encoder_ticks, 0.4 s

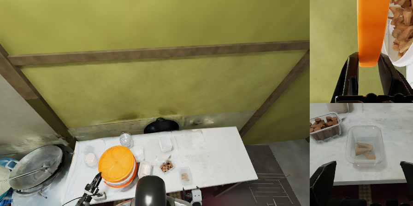R joints 64 -33 -3 -31 29 -15 8, 126 -231 94, 87 8 -48, 8 -100 -1, 81. L joints 73 62 46 -8 34 -48 42, 169 291 240, 93 -37 1, 1 -2 -100, 22. Camera -81 0 1132, 66 -1 -75, -1 -100 1
2777,1667,2018,1699,2381,1883,2144,81,2881,2756,2572,1959,2435,1503,2528,22

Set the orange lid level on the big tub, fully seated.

2777,1667,2018,1699,2381,1883,2144,82,2858,2759,2579,1958,2438,1488,2516,0
